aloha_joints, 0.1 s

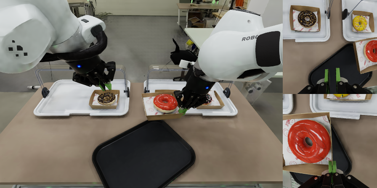R joints 21 -24 8 -145 21 130 12, 375 -161 155, 4 26 -97, 11 -96 -25, 2. L joints -21 -36 -15 -142 -10 135 -33, 378 106 267, 36 -25 -90, 2 -96 28, 16. Camera -44 -3 566, 78 -1 -62, -1 -100 1
[-0.369, -0.624, -0.260, -2.471, -0.176, 2.350, -0.574, 0.19, 0.364, -0.425, 0.131, -2.527, 0.359, 2.262, 0.213, 0.03]

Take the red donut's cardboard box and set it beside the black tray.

[-0.369, -0.624, -0.260, -2.471, -0.177, 2.350, -0.574, 0.18, 0.353, -0.468, 0.092, -2.572, 0.355, 2.244, 0.133, 0.00]
